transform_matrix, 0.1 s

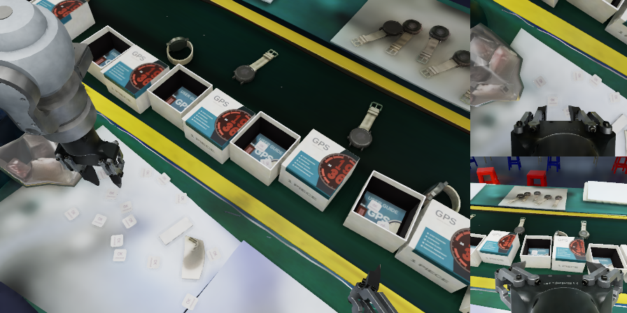R 432 -235 175, 82 9 -57, 11 -99 0, 102. L 333 238 51, 2 -1 -100, 50 -87 2, 38. Camera 216 -123 646, 41 31 -86, 60 -80 0
right matrix: 0.568 0.107 0.816 0.432 0.065 -0.994 0.086 -0.235 0.820 0.004 -0.572 0.175; gripper: 0.102
left matrix: 0.866 0.500 0.020 0.333 0.500 -0.866 -0.008 0.238 0.013 0.017 -1.000 0.051; gripper: 0.038

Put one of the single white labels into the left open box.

left matrix: 0.860 0.510 -0.007 0.330 0.510 -0.860 -0.004 0.244 -0.008 0.000 -1.000 0.036; gripper: 0.037
